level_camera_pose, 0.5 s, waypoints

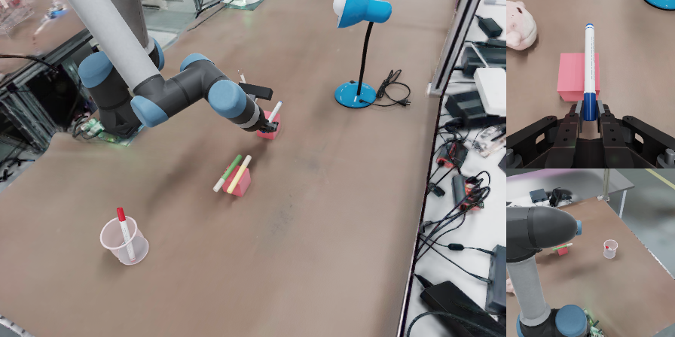R -40 681 742, 24 82 52, 91 1 -42, 15. Camera 762, -8 76 65, 99 11 0
R490670436524582552591501458015

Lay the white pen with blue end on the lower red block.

R490671435524582553591501458033
